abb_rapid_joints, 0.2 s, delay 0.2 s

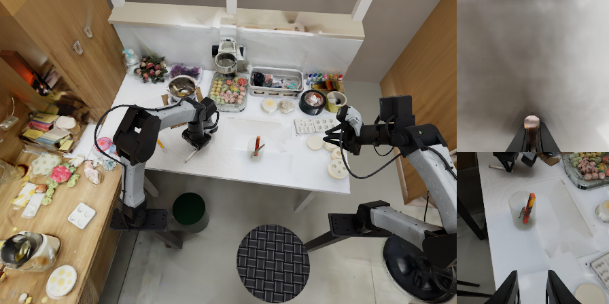R joints 12 59 61 -55 -42 -41, 215 -236 264, 30 76 -58, 93 -37 0, 22. L joints -32 119 82 -58 0 5, 304 209 14, -7 5 -100, -60 -80 0, 8. Camera -192 50 933, 46 3 -89, 3 -100 -2
T_ROB_R: MoveAbsJ [12.1,58.6,61.1,-54.6,-42.4,-40.7], vmax, fine, tool0;
T_ROB_R: g_MoveTo 21.8;
T_ROB_L: MoveAbsJ [-32.3,118.7,81.7,-57.8,-0.4,4.6], vmax, fine, tool0;
T_ROB_L: g_MoveTo 7.7;

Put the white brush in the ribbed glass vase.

T_ROB_R: g_MoveTo 20.7;
T_ROB_L: MoveAbsJ [-37.9,103.0,76.6,-50.9,0.7,3.6], vmax, fine, tool0;
T_ROB_L: g_MoveTo 0.0;
